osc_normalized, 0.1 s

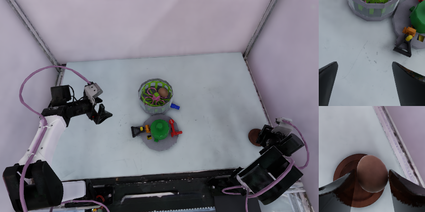R 211 -511 43, 80 -33 -49, -38 -93 1, 47. L 344 225 177, 48 -72 -50, -83 -55 -1, 83. Camera -91 5 923, 49 -2 -87, -7 -100 -1

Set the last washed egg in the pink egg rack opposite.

[0.000, 0.000, 0.000, 0.000, 0.000, 0.000, 0.03, 0.000, 0.000, 0.000, 0.000, 0.000, 0.000, -0.99]
